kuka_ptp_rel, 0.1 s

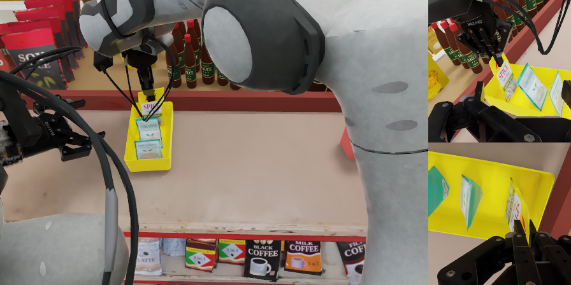R joints 39 38 1 -89 1 124 115, 534 203 114, -4 -1 -100, 97 24 -4, 8. L joints 13 -3 31 -162 -84 109 -1, 391 297 178, 67 -67 -31, -74 -58 -34, 88. Camera -106 3 716, 62 3 -78, 3 -100 -2

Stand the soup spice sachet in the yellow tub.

R: PTP_REL {A1 -0.01, A2 0.12, A3 0.02, A4 0.00, A5 -0.02, A6 0.12, A7 0.01}
R: GRIP(0.0)
